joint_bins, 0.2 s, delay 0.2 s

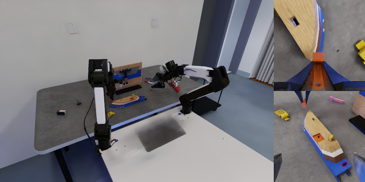R joints 11 42 32 -27 -42 -29, 211 -146 172, 43 76 -49, 87 -49 0, 87. L joints -29 104 84 -65 4 90, 309 125 82, 0 -8 -100, -88 47 -4, 10. Camera -577 430 666, 75 -43 -49, -50 -87 0

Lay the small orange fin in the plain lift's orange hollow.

128 128 128 128 128 128 255 117 135 137 125 126 147 0
